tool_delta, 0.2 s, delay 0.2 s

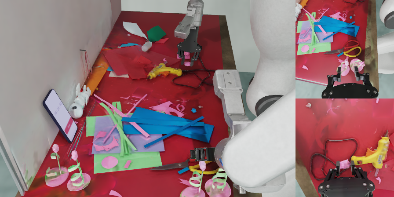R 151 585 1046, -9 97 -22, -93 0 37, 28. L 133 482 468, -5 71 70, 100 0 7, 34. Camera 661, 0 59 81, 100 0 0

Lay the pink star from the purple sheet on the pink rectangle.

R389548478494498526498 L500500500500500500502
